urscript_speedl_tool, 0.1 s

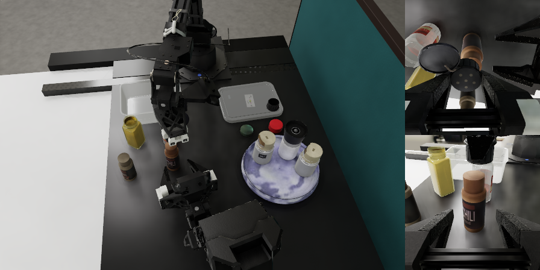R -66 741 437, -36 12 93, 93 0 36, 58. L -81 670 492, -1 100 2, 33 2 -94, 35. Camera 815, 0 81 59, 100 0 0

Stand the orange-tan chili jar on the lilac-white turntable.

speedl(in_tool([0.000, 0.000, 0.000, 0.00, 0.00, 0.00]), a=5) # right
rq_move(0) # right
speedl(in_tool([-0.011, 0.010, -0.008, 0.00, 0.00, -0.06]), a=5) # left
rq_move(255) # left
